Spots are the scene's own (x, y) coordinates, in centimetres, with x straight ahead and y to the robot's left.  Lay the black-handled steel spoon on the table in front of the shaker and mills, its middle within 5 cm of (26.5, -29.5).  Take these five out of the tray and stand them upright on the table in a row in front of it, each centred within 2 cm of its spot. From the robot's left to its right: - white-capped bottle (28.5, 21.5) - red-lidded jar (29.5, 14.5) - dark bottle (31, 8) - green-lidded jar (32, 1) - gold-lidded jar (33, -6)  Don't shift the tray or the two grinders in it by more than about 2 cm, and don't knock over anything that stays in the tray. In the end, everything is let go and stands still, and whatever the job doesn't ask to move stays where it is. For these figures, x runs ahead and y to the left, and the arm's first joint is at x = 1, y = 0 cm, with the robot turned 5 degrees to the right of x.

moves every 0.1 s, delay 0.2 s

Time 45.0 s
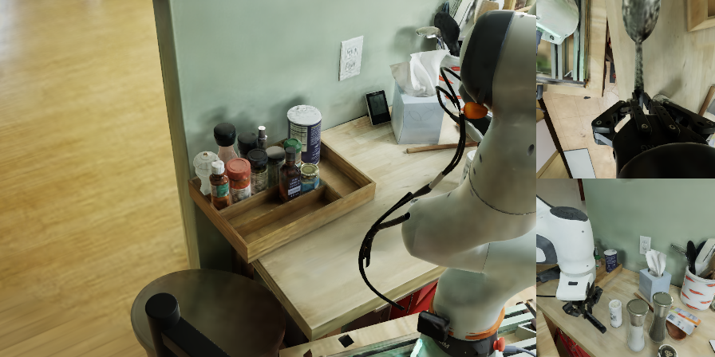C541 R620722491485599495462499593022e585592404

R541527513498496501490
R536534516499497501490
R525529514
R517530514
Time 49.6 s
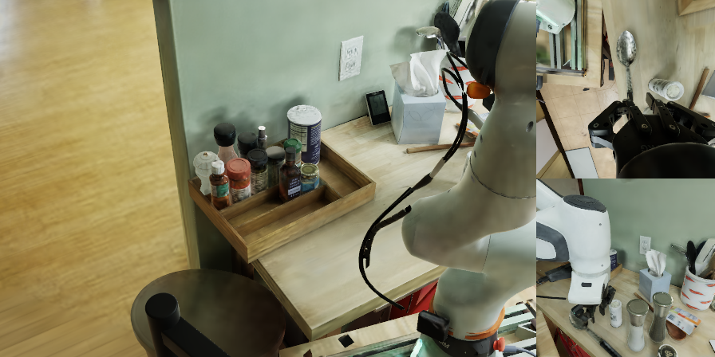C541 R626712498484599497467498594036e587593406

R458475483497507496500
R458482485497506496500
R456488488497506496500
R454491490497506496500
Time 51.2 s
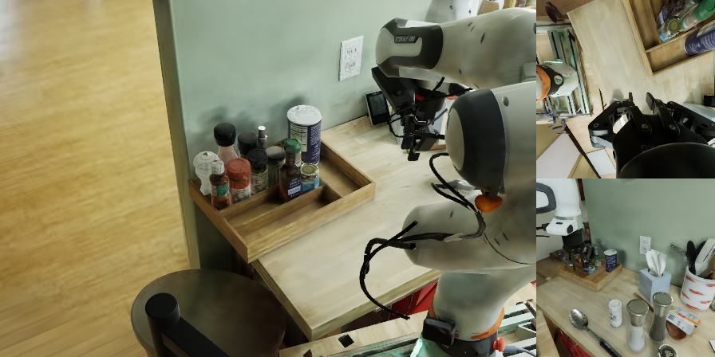C541 R569698494490599497482501598036e577598381

R454504504500506498500
R453504506500506498500
R452504507499507498500
R451505507499507498500
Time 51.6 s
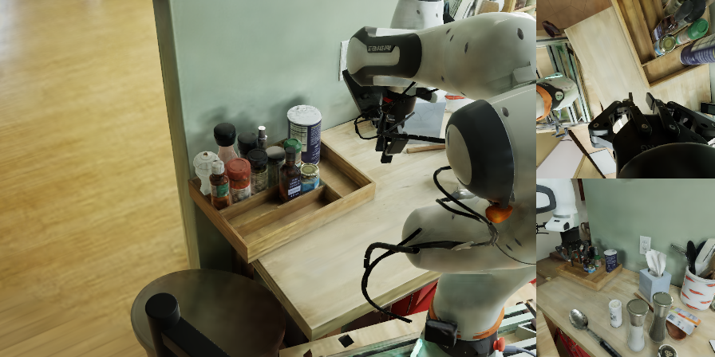C541 R556699494492600499486500599036e576598381

R450505508498506499500
R449506508498506499500
R448506508498506499500
R448506508498506499500
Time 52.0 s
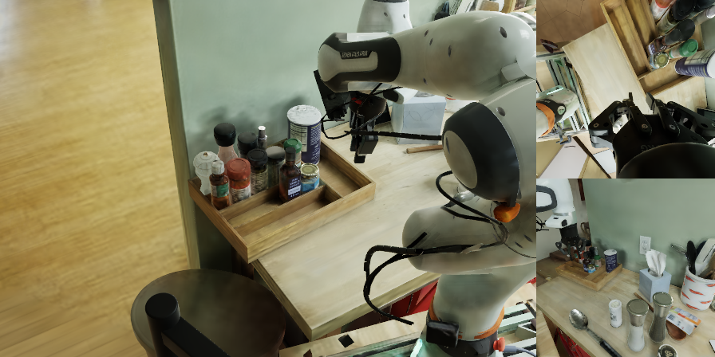C541 R544699494494600500490499599036e575598383

R447506508498506499500
R447506508498506499500
R446506508498506500500
R446506508498506500500
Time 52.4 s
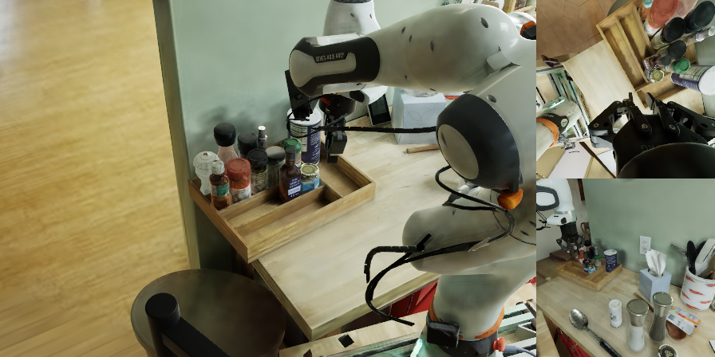C541 R528700495496600500494499600036e573596389

R447507508498506499500
R447507509498505499500
R449507510499505498500
R450506511499505498500
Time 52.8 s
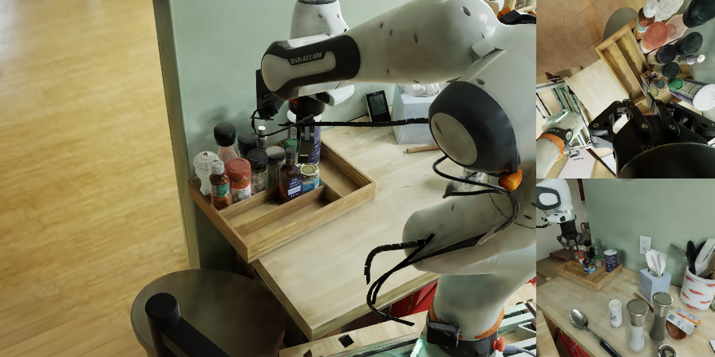C541 R513700495495600500498500600036e571595396

R450506512499505498500
R450506512499505498500
R449506512499506498500
R448506512498506499500
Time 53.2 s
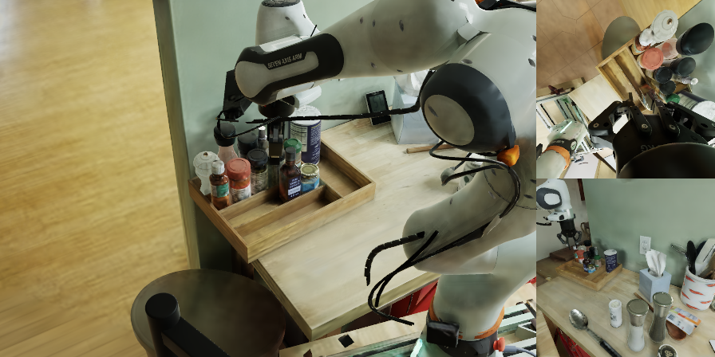C541 R499701495497600501502499600036e569594406

R461505512498505500500
R463505512498504500500
R467504512498504500500
R467504510498504500500
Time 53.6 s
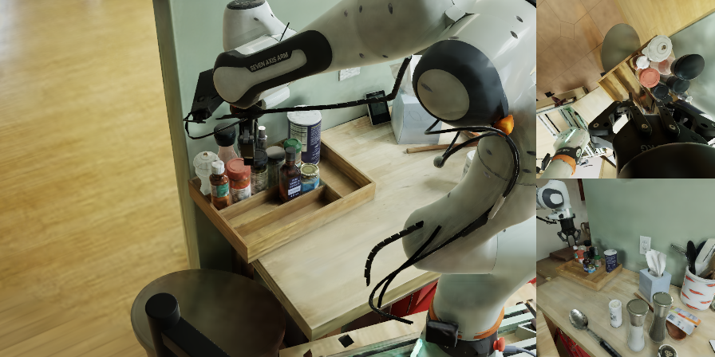C541 R488702496499600501505499600036e568594415

R474503507498503500500
R477503506498503500510
R480502505498503499510
R481501504498503499507
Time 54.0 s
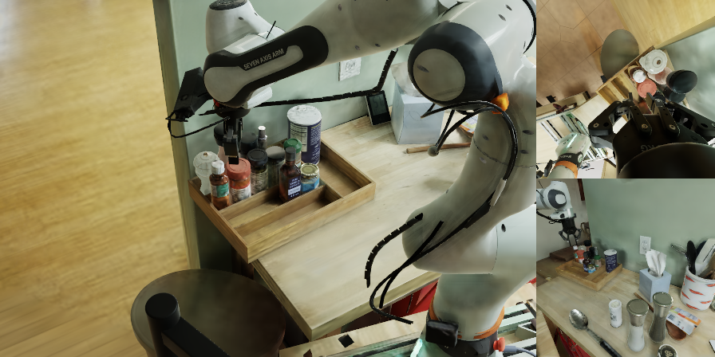C541 R480702498498600501507499600039e567595425

R483501502498503499500
R485501502498502498500
R487501502498502498500
R487501502498502498500
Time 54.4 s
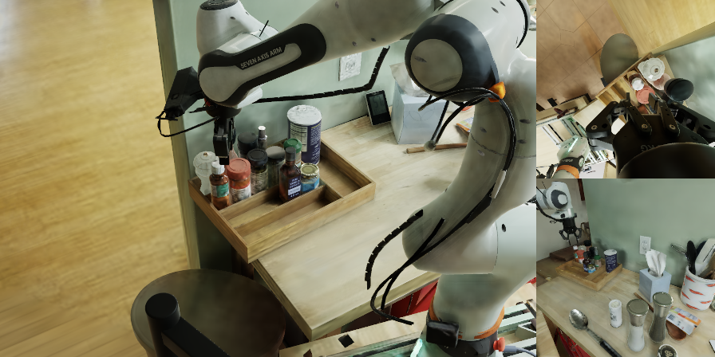C541 R476703498498600501508499600046e567596430

R487501502498502498500
R490501502498502498500
R493500502498502499500
R496500502
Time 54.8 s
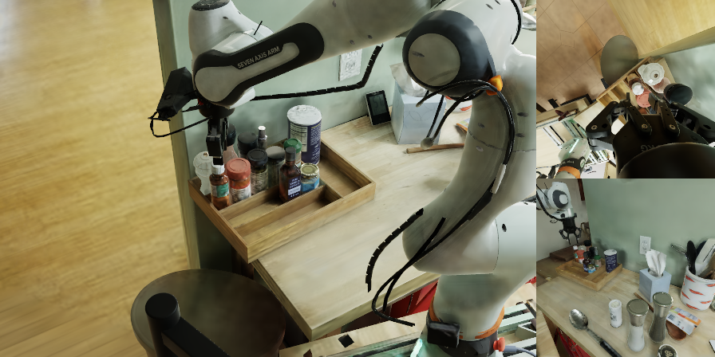C541 R472703498498600501509499600046e567597433

R498500502
hold
hold
hold
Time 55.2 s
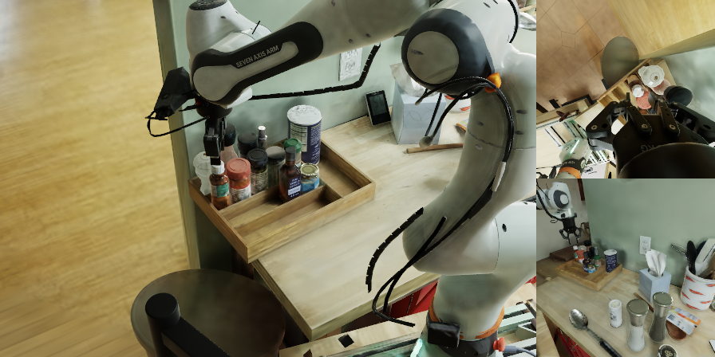C541 R471703498498600501509499600046e566598435

hold
hold
hold
hold
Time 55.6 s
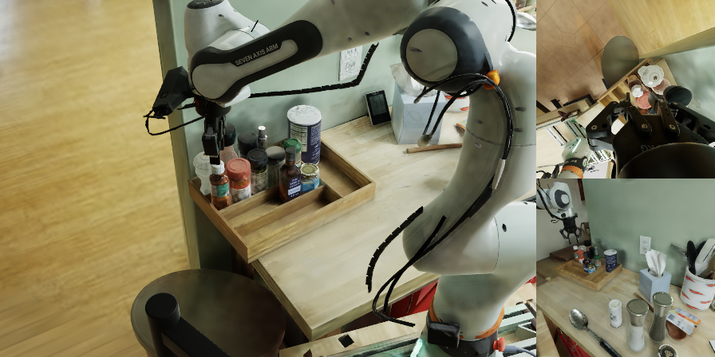C541 R471703499499600500510500599046e566598436

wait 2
R502499500
R502508500
R501517501
R501524500
R499529499
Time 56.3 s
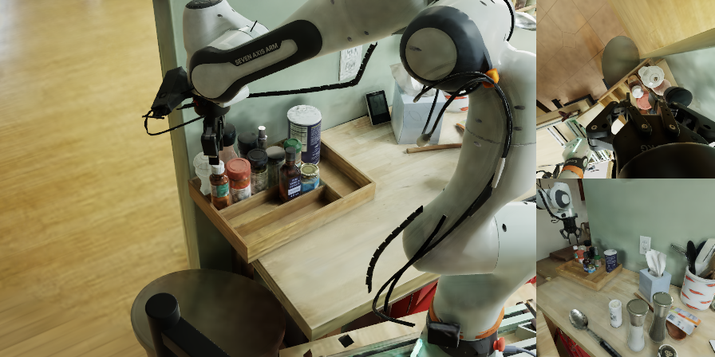C541 R471704499500600500510500599046e566599438

R497527499
R496523499
R496516500
R496511500e493500495
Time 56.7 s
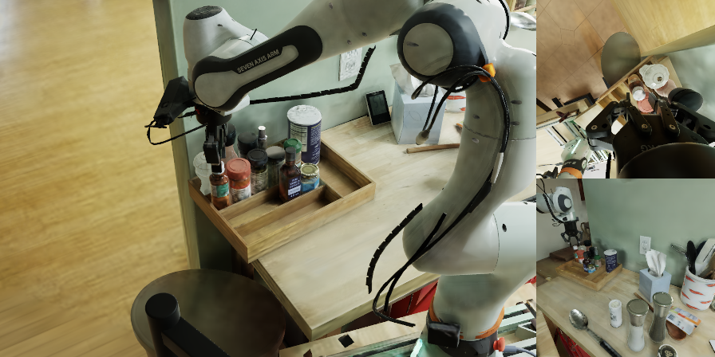C541 R472709499501600498510502599046e566600441

R497508501503500502460e493498492
R497505500502500502460
R497501499502500502460
R498500500502500502468
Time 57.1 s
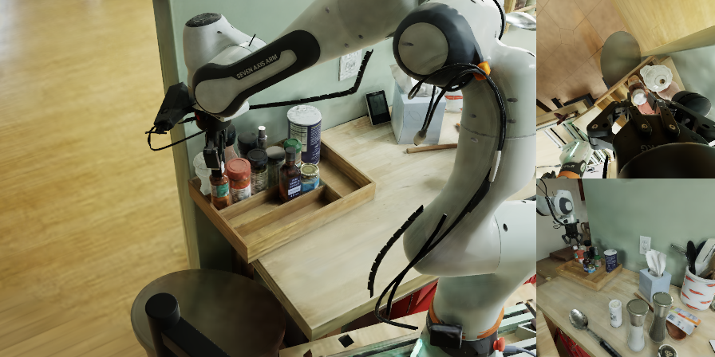C541 R471713499502600498510501599032e565601442

R499499500501500502472
R500499498501500502472
R501493498500500501472
R502487498
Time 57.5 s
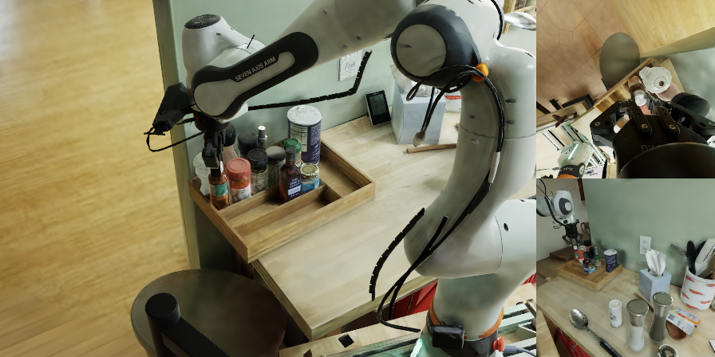C541 R470713499501600500511500599029e564601442

R501482499e499494484
R502479499e499494483
R502483499
R502488498
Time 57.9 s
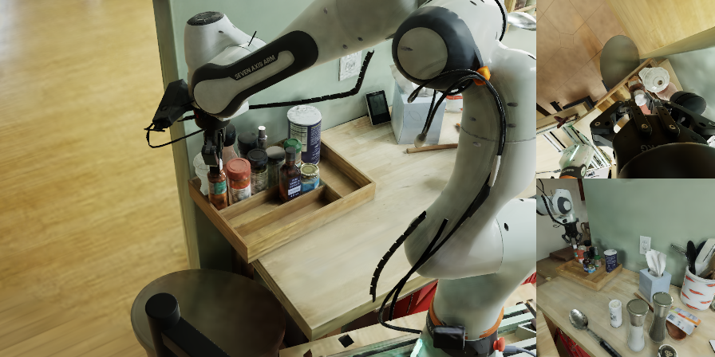C541 R470710499498600500512500599029e564600439

R503493498
R504496498
R504497499498498498490
R503497499
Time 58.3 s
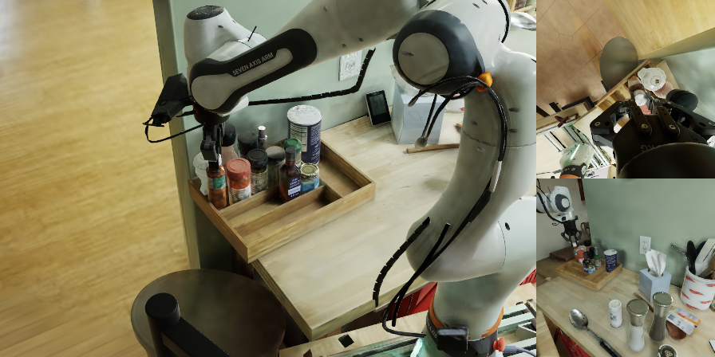C541 R470707499498600501512499599029e564599436

R501497499
R499498499
hold
hold
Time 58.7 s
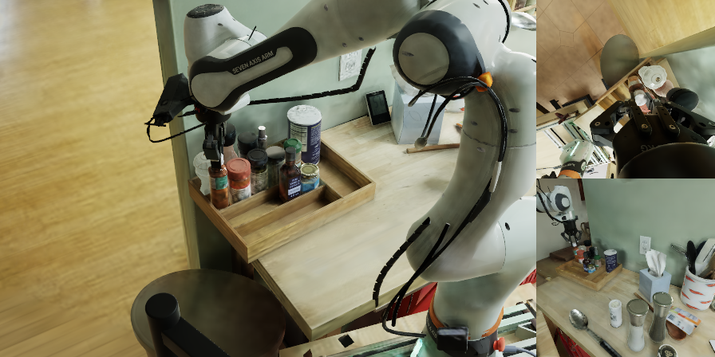C541 R471707499500600500510500599028e564599436

R498501500
R498501499
R498502499
R498502499
R499502500
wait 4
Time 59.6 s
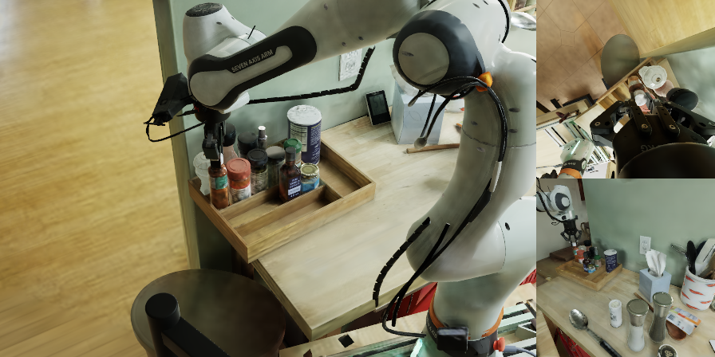C541 R471706499500600500510500599028e564599436

hold
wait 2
R500484501
R500469501
R504461495
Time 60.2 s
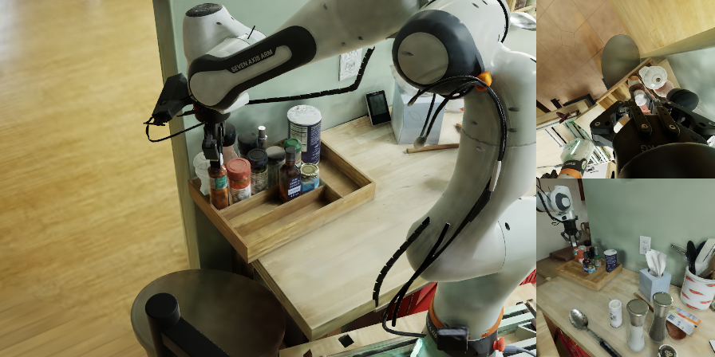C541 R471707499500600499510501599028e564599436

R509459490
R518469478
R527481469
R536492464
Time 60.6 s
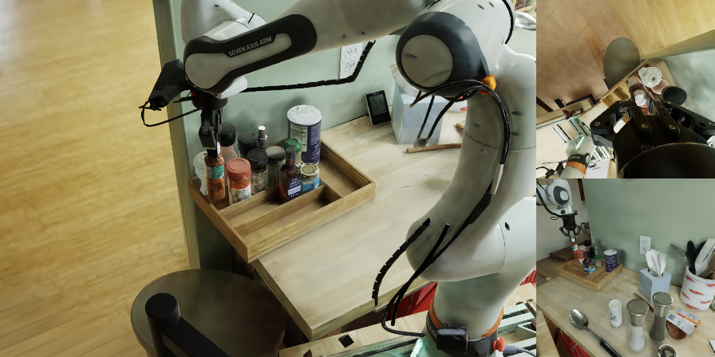C541 R470696497498600498510502599028e565597431

R543499462503500498490
R548502463504501498490
R549502465504501498490
R550501468505501499490
